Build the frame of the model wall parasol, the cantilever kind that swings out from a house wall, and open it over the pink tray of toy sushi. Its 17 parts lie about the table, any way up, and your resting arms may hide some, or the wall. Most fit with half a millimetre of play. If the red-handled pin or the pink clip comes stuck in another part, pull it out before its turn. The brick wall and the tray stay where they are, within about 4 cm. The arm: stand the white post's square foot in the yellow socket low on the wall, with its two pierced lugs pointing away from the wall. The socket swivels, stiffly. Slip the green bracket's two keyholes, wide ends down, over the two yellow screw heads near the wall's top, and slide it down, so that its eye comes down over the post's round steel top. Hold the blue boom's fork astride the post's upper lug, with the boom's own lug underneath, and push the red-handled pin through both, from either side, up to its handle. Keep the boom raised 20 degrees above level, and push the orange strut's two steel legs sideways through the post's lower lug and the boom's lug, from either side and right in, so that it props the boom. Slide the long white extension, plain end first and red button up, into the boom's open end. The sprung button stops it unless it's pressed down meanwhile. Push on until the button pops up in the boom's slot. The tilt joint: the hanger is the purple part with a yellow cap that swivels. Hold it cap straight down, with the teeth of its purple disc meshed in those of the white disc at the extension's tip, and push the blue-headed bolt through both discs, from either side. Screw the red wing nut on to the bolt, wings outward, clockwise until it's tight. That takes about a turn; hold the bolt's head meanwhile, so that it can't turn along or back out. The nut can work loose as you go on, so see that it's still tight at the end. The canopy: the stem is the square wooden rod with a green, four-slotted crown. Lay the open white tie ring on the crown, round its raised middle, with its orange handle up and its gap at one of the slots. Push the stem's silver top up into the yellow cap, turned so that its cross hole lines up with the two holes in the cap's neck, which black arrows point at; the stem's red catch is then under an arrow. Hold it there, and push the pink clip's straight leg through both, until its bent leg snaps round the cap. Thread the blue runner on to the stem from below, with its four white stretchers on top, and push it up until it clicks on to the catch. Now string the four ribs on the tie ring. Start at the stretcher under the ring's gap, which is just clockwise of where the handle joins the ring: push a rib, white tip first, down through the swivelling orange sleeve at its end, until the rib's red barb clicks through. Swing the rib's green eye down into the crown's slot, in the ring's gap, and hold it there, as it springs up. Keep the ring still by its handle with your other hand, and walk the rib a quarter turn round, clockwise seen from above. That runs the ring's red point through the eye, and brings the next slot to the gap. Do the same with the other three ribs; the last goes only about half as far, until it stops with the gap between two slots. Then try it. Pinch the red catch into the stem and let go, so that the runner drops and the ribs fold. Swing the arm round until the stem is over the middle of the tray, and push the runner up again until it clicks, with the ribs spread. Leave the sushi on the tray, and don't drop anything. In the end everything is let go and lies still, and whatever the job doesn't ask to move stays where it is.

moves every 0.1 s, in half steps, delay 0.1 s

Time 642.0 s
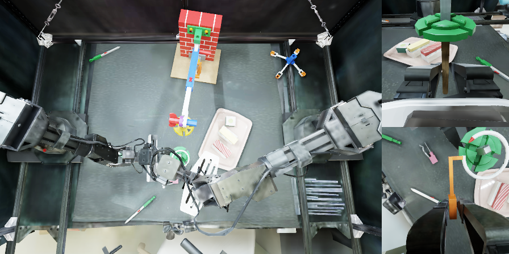C577 R503668253476596513542498591007 L497696271596527501499498600009

R495510510
R495504508
R495500506
R495496506
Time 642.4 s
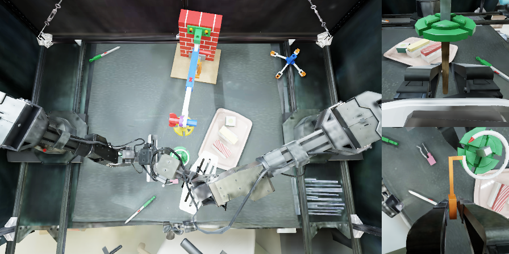C577 R503669254476596514543497590007 L497696271596527501499498600009

R495492506
R495494506
R495492506
R495492506
R498494504
R495492506
R498494504
R498494504
R496492504
R496492504
R496490502
R496492504
R496492504
R496492504
R498492504
R498492504
R498492504
R498490504
R498492504
R498492502
R498492504
R498494504
R495496508500504502493
R493502509
R491506511500506500493
R493508511
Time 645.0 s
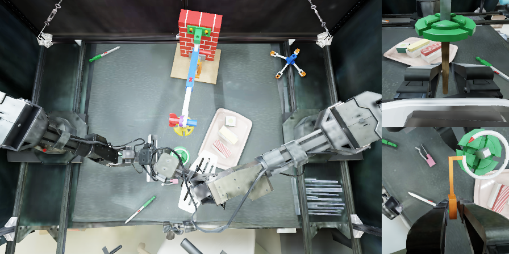C577 R502671255477596515544497590007 L497696271596527501499498600009

R493508509
R496508504
R498510502
R498512504
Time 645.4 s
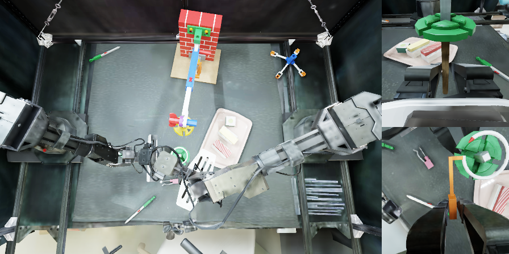C577 R502673255477596515545497589007 L497696271596527501499498600009

R498512504
R498510502
R498504504
R498502504
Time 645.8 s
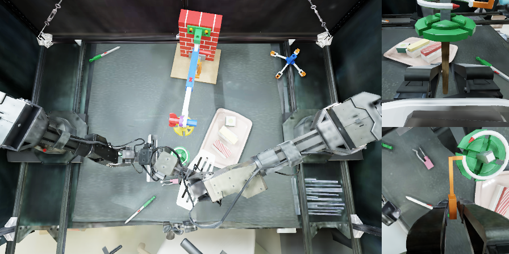C577 R502675255477596515545497589007 L497696271596527501499498600009

hold
R498496500
hold
R498496502
R498496502
hold
R498496502
hold
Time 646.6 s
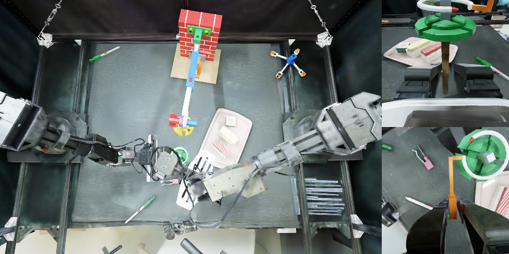C577 R501675256477596515546497589007 L497696271596527501499498600009

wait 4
R500504500502500500493
R502512500
R502512500502500498493
R502510500
R502510500
R502510498
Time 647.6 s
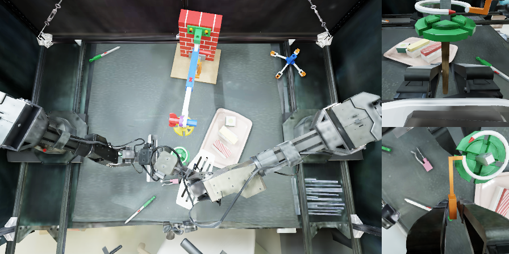C577 R501676256477596516546496589007 L497696271596527501499498600009

R504512498
R502514496
R502516498
R504516496
